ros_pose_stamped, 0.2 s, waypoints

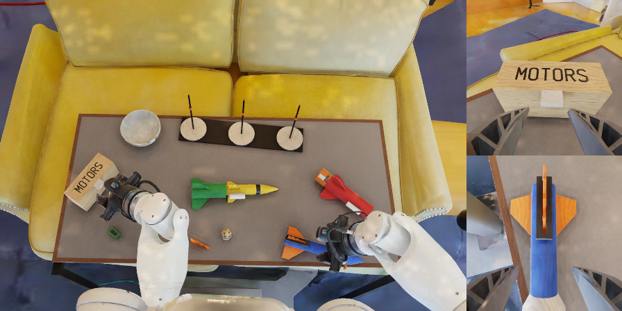R 255 -251 270, 9 32 -94, 97 -22 2, 53. L 377 360 309, 41 71 -57, 87 -49 1, 40. Camera -14 3 1459, 41 0 -91, 5 -100 2
right_pose: {position: {x: 0.2554, y: -0.2508, z: 0.2703}, orientation: {x: -0.770, y: -0.615, z: -0.137, w: 0.098}}
right_gripper: {position: 0.0528}
left_pose: {position: {x: 0.3770, y: 0.3604, z: 0.3089}, orientation: {x: -0.766, y: -0.447, z: -0.400, w: 0.230}}
left_gripper: {position: 0.0397}

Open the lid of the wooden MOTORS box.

right_pose: {position: {x: 0.2553, y: -0.2507, z: 0.2703}, orientation: {x: -0.770, y: -0.616, z: -0.136, w: 0.098}}
right_gripper: {position: 0.0517}
left_pose: {position: {x: 0.3818, y: 0.3652, z: 0.3056}, orientation: {x: -0.766, y: -0.446, z: -0.400, w: 0.231}}
left_gripper: {position: 0.0394}
